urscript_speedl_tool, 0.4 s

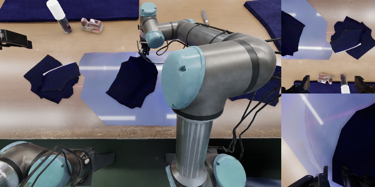R 36 727 563, 0 100 -1, -56 -1 -83, 30. L -377 334 292, 1 87 50, -100 2 -2, 87. Camera 756, 0 93 38, 100 0 0

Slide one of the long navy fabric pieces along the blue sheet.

speedl(in_tool([0.003, 0.000, 0.009, 0.00, 0.00, 0.00]), a=5) # right
rq_move(168) # right
speedl(in_tool([0.000, 0.000, 0.000, 0.00, 0.00, 0.00]), a=5) # left
rq_move(0) # left
